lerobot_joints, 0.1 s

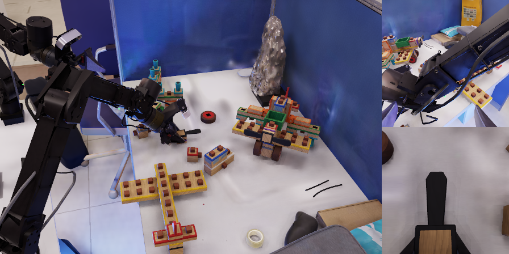R joints 39 131 92 -16 34 40, 471 -29 18, 69 -13 -71, -18 -98 0, 31. L joints -45 57 34 13 -1 4, 251 35 252, 65 -74 -19, -75 -66 0, 77. Camera 161 -819 740, 31 71 -63, 92 -40 0
{"right_j1.pos": 38.9, "right_j2.pos": 131.4, "right_j3.pos": 91.6, "right_j4.pos": -15.8, "right_j5.pos": 34.0, "right_j6.pos": 40.4, "right_grip.pos": 35, "left_j1.pos": -45.5, "left_j2.pos": 57.4, "left_j3.pos": 34.4, "left_j4.pos": 13.4, "left_j5.pos": -0.7, "left_j6.pos": 4.0, "left_grip.pos": 87}

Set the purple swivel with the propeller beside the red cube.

{"right_j1.pos": 38.8, "right_j2.pos": 131.5, "right_j3.pos": 91.7, "right_j4.pos": -15.7, "right_j5.pos": 34.5, "right_j6.pos": 40.3, "right_grip.pos": 0, "left_j1.pos": -45.5, "left_j2.pos": 57.4, "left_j3.pos": 34.4, "left_j4.pos": 13.4, "left_j5.pos": -0.7, "left_j6.pos": 4.0, "left_grip.pos": 88}
